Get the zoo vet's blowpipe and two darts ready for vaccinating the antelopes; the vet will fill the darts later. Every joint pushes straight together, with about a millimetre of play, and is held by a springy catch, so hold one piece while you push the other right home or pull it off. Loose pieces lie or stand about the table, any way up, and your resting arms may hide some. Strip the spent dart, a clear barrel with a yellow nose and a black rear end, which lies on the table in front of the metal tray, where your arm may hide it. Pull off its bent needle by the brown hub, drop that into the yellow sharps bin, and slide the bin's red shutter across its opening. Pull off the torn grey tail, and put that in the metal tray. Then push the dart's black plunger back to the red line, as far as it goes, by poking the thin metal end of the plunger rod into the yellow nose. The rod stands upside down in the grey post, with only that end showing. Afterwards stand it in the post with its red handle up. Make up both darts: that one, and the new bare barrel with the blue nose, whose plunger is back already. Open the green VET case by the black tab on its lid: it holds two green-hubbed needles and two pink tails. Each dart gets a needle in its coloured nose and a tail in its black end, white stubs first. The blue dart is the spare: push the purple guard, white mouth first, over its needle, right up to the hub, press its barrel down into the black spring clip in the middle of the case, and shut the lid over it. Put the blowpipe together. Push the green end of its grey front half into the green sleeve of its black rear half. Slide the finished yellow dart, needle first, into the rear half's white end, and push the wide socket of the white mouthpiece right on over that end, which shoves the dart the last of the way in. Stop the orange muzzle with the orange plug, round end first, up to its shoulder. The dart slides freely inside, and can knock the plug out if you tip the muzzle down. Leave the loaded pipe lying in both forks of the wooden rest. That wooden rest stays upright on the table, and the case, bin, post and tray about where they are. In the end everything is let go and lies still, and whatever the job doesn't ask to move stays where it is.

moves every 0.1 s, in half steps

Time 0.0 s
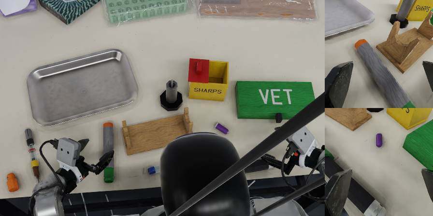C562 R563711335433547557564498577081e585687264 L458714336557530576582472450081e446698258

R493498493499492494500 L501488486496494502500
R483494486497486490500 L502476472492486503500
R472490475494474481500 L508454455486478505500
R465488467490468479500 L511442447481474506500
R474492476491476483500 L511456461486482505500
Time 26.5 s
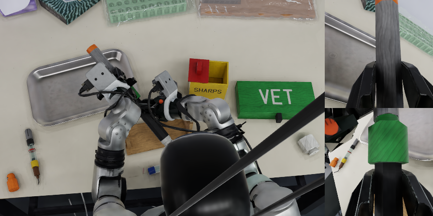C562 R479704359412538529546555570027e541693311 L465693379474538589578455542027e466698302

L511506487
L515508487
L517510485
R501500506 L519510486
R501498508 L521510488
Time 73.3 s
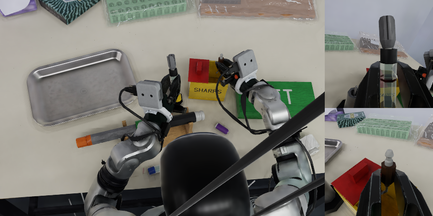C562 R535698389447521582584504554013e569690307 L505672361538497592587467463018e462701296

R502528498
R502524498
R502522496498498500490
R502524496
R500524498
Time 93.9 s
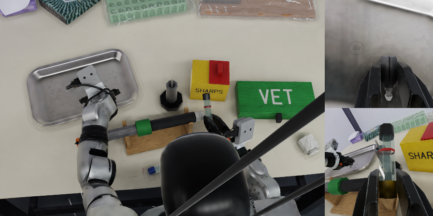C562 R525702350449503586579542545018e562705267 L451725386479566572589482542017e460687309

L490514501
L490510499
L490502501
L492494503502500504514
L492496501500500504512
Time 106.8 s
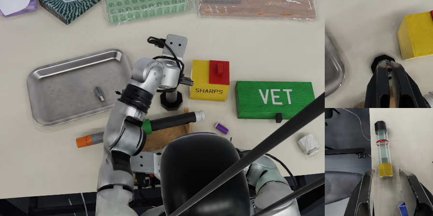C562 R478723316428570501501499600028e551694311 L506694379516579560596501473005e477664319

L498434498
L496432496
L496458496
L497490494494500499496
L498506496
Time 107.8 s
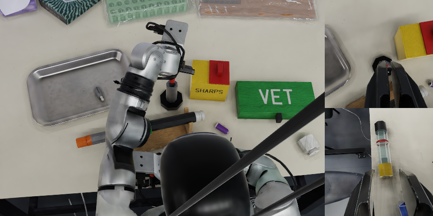C562 R478723316428570501501499600028e551694311 L505684379516579559597500474005e479655319

hold
R506486505494502505500 L496496502504498496496
R511472509487504511500 L492488503511498491496
R521448516476506520500 L490476501520500482496
R526430522470506527500 L488462503528500478496
R532422527465508531500 L484456499534500477496
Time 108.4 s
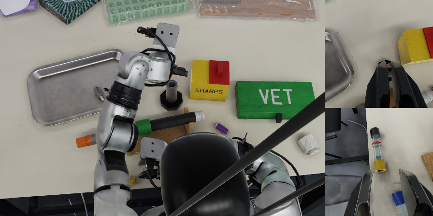C562 R483716320422562496505513599028e557693310 L502683379519572567597497475005e472664319

R532418525465508533500 L482454496536500477496
R534420525465508533500 L479458490538502475496
R538424529465508533500 L477460486538504475496
R540428530465510533500 L478464478540506475496
R539432532465510531500 L478464474542508476496
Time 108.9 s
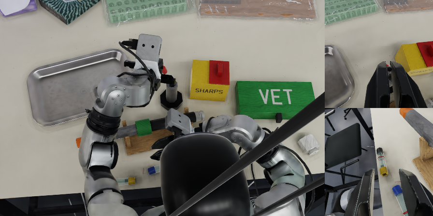C562 R491701325409540488506540592028e566691309 L496679376530549581595489471005e461678313

R540436530465510531500 L479468470544506474496
R539440532465508531500 L481468468546504474496
R540448530465508531500 L487470465549504472496
R540452530467510531500 L489470465549502472496
R540458530467510531500 L493472463549502472496
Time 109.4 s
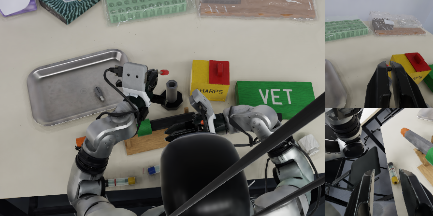C562 R499691331402517487501563578028e570690307 L494678368541518590591481462005e454693299

R537460531467510531500 L497472462549500472496
R535466531467510529500 L502476456547500472496
R533470531467510529500 L508482451545502472496
R532476529465508529500 L507484446545504472496
R530480529465508531500 L507490442545504472496
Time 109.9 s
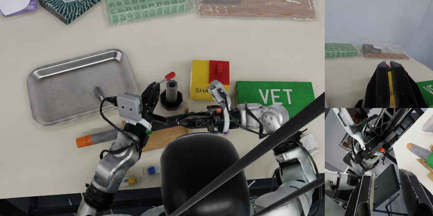C562 R506686338400494494492579561028e571691305 L495677358542483589585474455005e457705281

R526484528465508533500 L506494434541504471496
R522488528465510533500 L502502430538506473496
R516490525467510531500 L498506428534508475496
R512492521470508527500 L494508433528508478496
R509492517476506522500 L495506441522508482496
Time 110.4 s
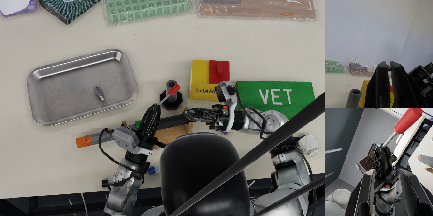C562 R510685343404474505478588541028e569694304 L495679345540455580577470444005e463709265

R505494514482504519500 L494506451517506485496
R503496510487504515500 L495508459511506487496
R501496508489502513500 L495510465507504487496
R501494506491502511500 L496508472505504488496
R499494506491502509500 L496508476505504490496
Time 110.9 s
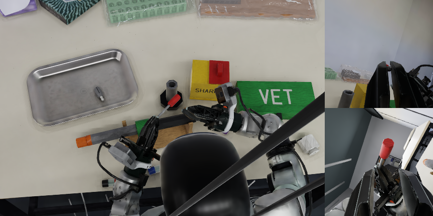C562 R510686345406467510472590533028e567695303 L494680338539445574573469439005e465709260

R500492504493502509500 L496508478503504492496
R502494504493502507500 L496510478503504492496
R502494504493500507500 L496510478503502492496
R500494504495500508500 L498508482501502492496
R500494502495500506500 L499506486499502494496
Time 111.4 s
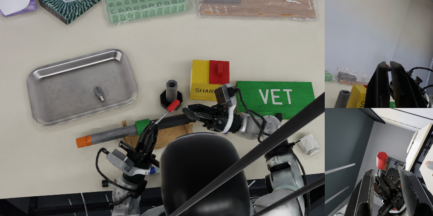C562 R510686346408464514469590530028e566696303 L493681335538442572571469437005e466708258

R500492500 L501506492
R500492500 L501506492
R500494498 L501506494
R498494498 L501504494
R498496498 L500502496
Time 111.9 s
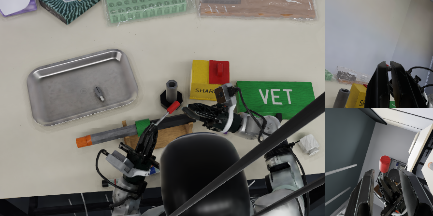C562 R510685346408463514468590529028e566696303 L493681334538442572570467437005e466708257

hold
hold
hold
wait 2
R492498499
R484494501
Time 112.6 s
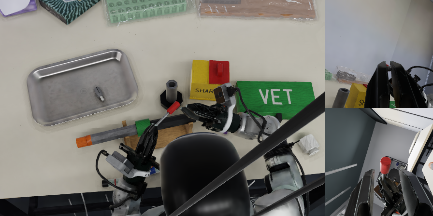C562 R509685346408463514467590529028e565696303 L493681334538442572570467436005e466708257

R478492500
R480490502
R488490503
R490490505
R488490505
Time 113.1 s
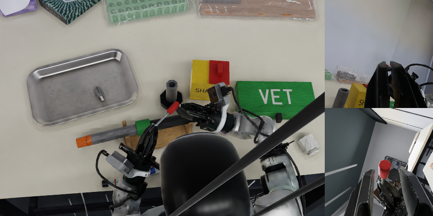C562 R505684346408463514468590528028e563697303 L493681334538442572570467436005e466708257

R488492503e480508502
R488492503e478508502
R488494503
R490498505
R490496503
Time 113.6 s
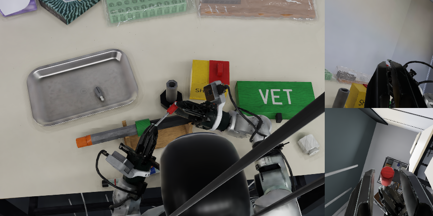C562 R503682347409462514467590528028e560698303 L493681334538442572570467437005e466708257

R494498501500500500472
R496498502500500500472
R498498502502500500485
R498498502502500500486
R498500502500500500486
R498500502500500500486
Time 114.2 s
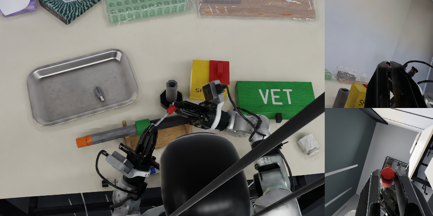C562 R502682347409462514467590528014e560698304 L493681334537442572570467437005e466708257

hold
hold
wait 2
L502502498502500500514
L502502498502500500514
L500502500500500500511
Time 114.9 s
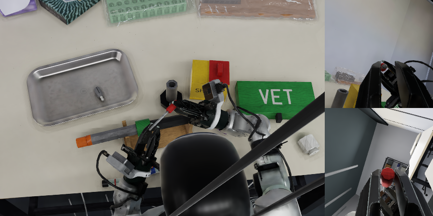C562 R502682347409461514466590529014e559698304 L493681333538441571569467436016e466708257

R500502496
hold
hold
hold
L495508492
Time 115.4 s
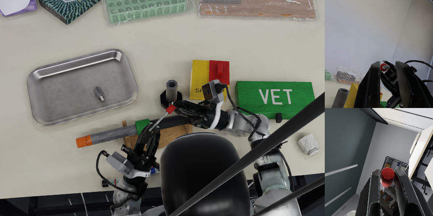C562 R502682347409462514467590528014e559698304 L493681334537441572570467436018e466708256

L489514483
L481524468
L475532460
L479528466497504510500
L482522476496508520500
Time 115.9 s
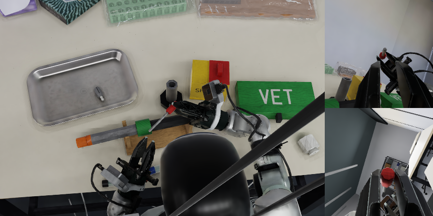C562 R502682347409462514467590528014e559698304 L490687327541444572569468435018e463705251

L483520483493514532508
L483522484493516534508
L479522484491518537509
L477522486491518535505
L475522488491518537506
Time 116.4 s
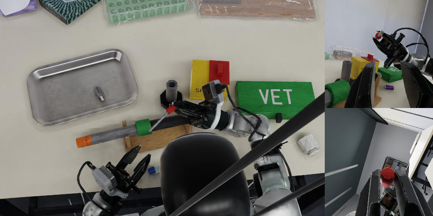C562 R502682347409462514467590528014e559698304 L488692323562461568566481428029e452698249

L475522490491516535500
L475522492491516537507
L472522494491516537505
L472522496493518540500
L470522495493516538500
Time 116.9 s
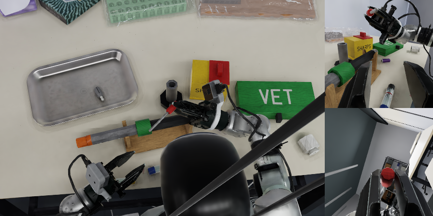C562 R502682347409462514467590528014e559698304 L484698320581489557557494418037e441688251

L468524497491516539500
L468522499491516539500
L468522501493516540500
L468522501493514538500
L468522503493516540500
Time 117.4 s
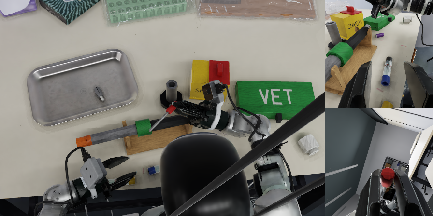C562 R502682347409462514467590528014e559698304 L480704318588516544544501410037e435680255

L470524503494518542500
L469522505494518542500
L471524506494516542500
L471524506494516542500
L473524508494516542500
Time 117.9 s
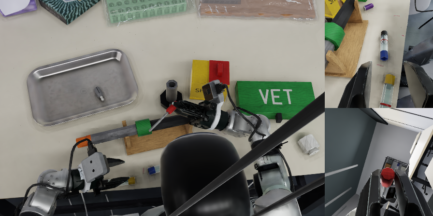C562 R502682347409462514467590528014e559698304 L476709317586542530530505405037e432673260

L475526506492518541500
L478528504492518543500
L480528502490518541500
L482530500490516541500
L484528503491514539500
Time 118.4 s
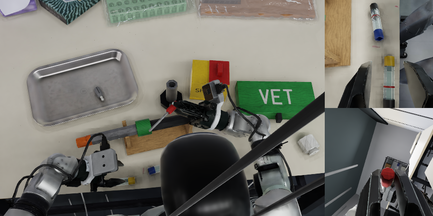C562 R502682347409462514467590528014e559698304 L474715317572568512511505401037e431669268

L484526501493514538500
L484522503493510532500
L486520503496508528500
L488518505496508524500
L489516507498508524500
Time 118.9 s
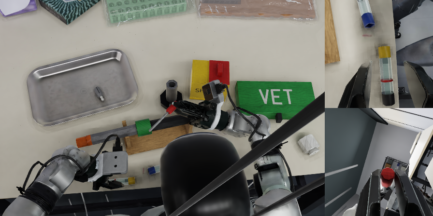C562 R502682347409462514467590528014e559698304 L474720316558582501500501400037e431670273

L489514507498506522500
L489506507499502514500
L489500509501498508500
L489494513504496504500
L490492517506496503500
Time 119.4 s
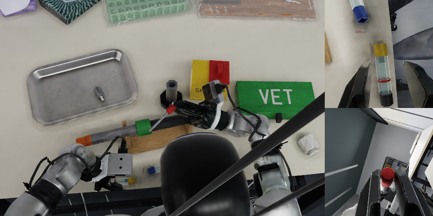C562 R502682347409462514467590528014e559698304 L474723314552585496497498400037e431672275

L490492517506496503500
L490492517506498503500
L491492515
L493494511
L497496506
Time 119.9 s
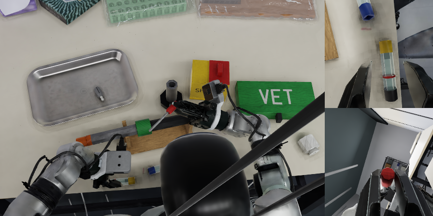C562 R502682347409462514467590528014e559698304 L472722316551586499498500400037e431672275

hold
hold
hold
L504508498500494500500
L508518497500490500500
L512526497500486500500
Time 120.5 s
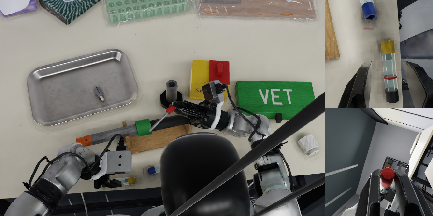C562 R502682347409462514467590528014e559698304 L473723317551586501501501400037e431672275

L514528495498484500500
L513528493496488500500
L513526493496492500500
L512524495
L510522495
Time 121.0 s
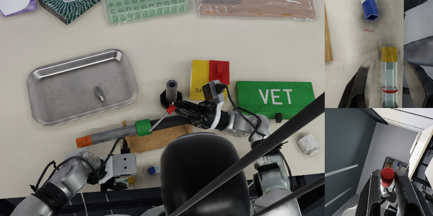C562 R502682347409462514467590528014e559698304 L475728317551586504508500400037e432675275

L508518497
L506516497
L504510496500500500464
L504506496500500500464
L504504496498500500477
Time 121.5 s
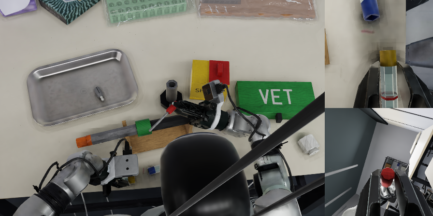C562 R502682347409462514467590528014e559698304 L476729317551586504508500400018e432677276

L503504494498500500483
L503504494498500500483
L503504494498500500483
L503496494
L503488494
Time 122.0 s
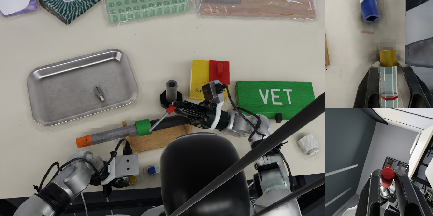C562 R502682347409462514467590528014e559698304 L476729317551586504508501400018e432677276

L500474496
L502460500
L502446502
L504438500
L504456500
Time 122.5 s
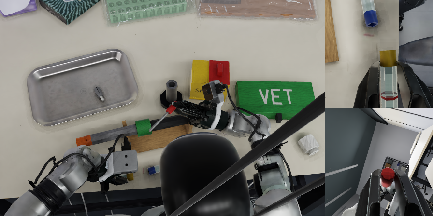C562 R502682347409462514467590528014e559698304 L476722316550587504508500400018e431672275

L504476500
L504490502
L502494502
L502494502
L502496502
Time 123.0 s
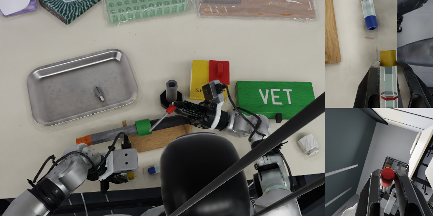C562 R502682347409462514467590528014e559698304 L476719316550586504508500400018e431670275

L500496502
hold
hold
hold
hold
R493496507503502494490 L499490512503494494490
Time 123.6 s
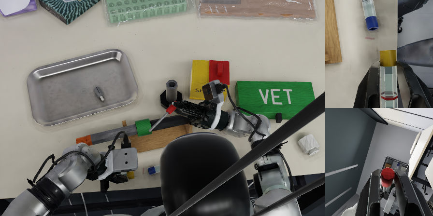C562 R502682347409462514467590528014e559698304 L476719316551586504508500400018e431670276

R489492515505504488490 L498482522503488490490
R479480530508506483490 L495466540504480482490
R474472542510508477490 L492456551504474476490
R473470552510510475490 L493446562507470470490
R475472556508510473490 L494444564507470470490
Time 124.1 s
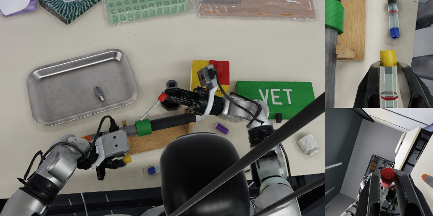C562 R497678354404477516483592536014e557693311 L475711326561578516524500403018e431670276

R475474556508510473490 L494442564507470470490
R475474556506510472490e470450544 L490444563507468470490
R474480550507510470490e469452537 L491446561507468470490
R474486548509512469490 L490444563507468470490
R475494536509510471490 L491448559506470472490
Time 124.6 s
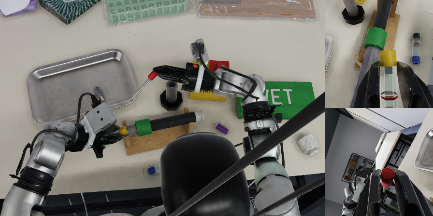C562 R491672365402495521505590543014e552683319 L473699339571562534545497411018e432672279

R474498526506508474490 L490454551504474476490
R476500518506506478490 L490464541504478482490
R485500513505504486490 L494476526501486488490
R485500507505504488490 L496482520501488490490
R484502503505504490490 L498480520503490490490
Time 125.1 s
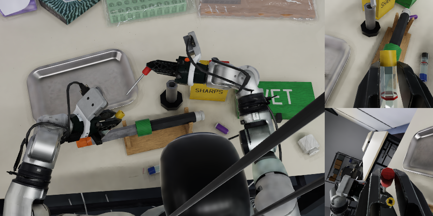C562 R488673368403507525518588544014e550679321 L472693346572554544555493417018e432673282

R484498501505502490490 L498478522505490490490
R486492499505502492490 L496480520503490492490
R488494499505502492490 L496484518503492492490
R486492497505500494490 L499484516503492492490
R486492497504500496490 L499484516503492492490
